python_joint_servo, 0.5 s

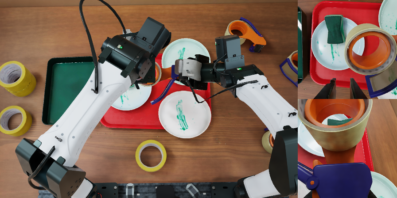R joints 13 97 62 -19 -43 -68, 369 -48 159, 28 76 -59, 93 -7 35, 40. L joints -35 99 100 -77 -15 -32, 329 86 250, 35 8 -93, 4 -100 -7, 16. Camera 27 36 890, 33 1 -94, 0 -100 -2
right.servo_j([0.235, 1.689, 1.081, -0.328, -0.745, -1.189])
right.gripper.move(0.040)
left.servo_j([-0.606, 1.719, 1.749, -1.335, -0.267, -0.565])
left.gripper.move(0.016)

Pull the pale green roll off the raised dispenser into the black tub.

right.gripper.move(0.000)
left.servo_j([-0.564, 1.720, 1.579, -1.131, -0.235, -0.492])
